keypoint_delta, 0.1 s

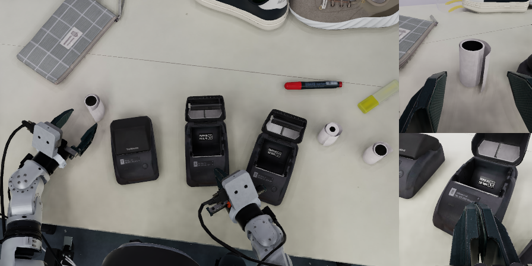R 37 853 210, -48 35 80, 86 2 51, 0. L -249 869 328, 51 16 85, 86 -1 -51, 59. Camera 915, 0 95 33, 100 0 0

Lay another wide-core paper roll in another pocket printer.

R503495500499491502499491502 L500501502503491500494490503
